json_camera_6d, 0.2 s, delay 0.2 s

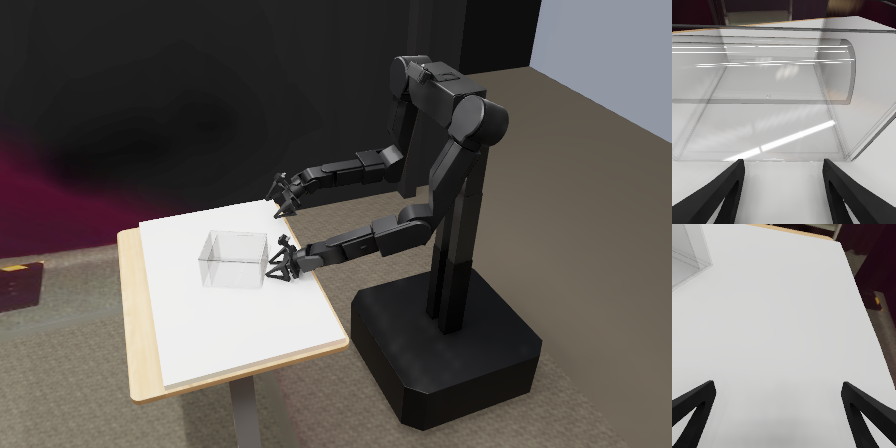R -226 -60 2107, -81 58 10, -37 -64 68, 99. L -210 142 1906, -92 27 28, 7 -59 81, 60. Base. Camera 1208, 0 -83 -56
{"right": {"position": [-0.226, -0.060, 2.107], "rotation": [-0.453, -0.514, -0.728, -0.368, -0.636, 0.678], "gripper": 0.099}, "left": {"position": [-0.210, 0.142, 1.906], "rotation": [-0.381, -0.761, -0.525, 0.068, -0.589, 0.805], "gripper": 0.060}, "base": [0.000, 0.000, 0.000]}

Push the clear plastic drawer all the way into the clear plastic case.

{"right": {"position": [-0.226, -0.060, 2.107], "rotation": [-0.454, -0.514, -0.728, -0.368, -0.636, 0.678], "gripper": 0.099}, "left": {"position": [-0.228, 0.135, 1.889], "rotation": [-0.358, -0.776, -0.520, 0.059, -0.574, 0.816], "gripper": 0.060}, "base": [0.000, 0.000, 0.000]}
